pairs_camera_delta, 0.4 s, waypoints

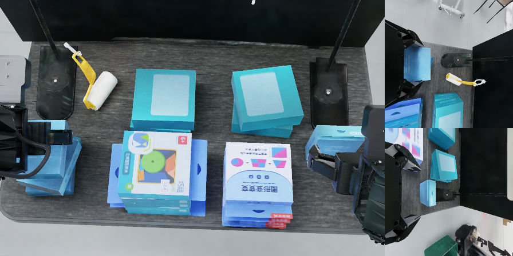R 271 39 852, 3 -34 94, 100 4 -2, 106. L -274 17 875, 0 0 100, 100 0 0, 85. Camera 907, 0 -42 -91

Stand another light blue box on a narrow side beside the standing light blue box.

R: position x=-46 y=-5 z=-44 rotation rx=-4.0 ry=-12.7 rz=+20.6 grip=+1 | L: position x=+73 y=-23 z=-39 rotation rx=-0.5 ry=+8.7 rz=-22.0 grip=-13
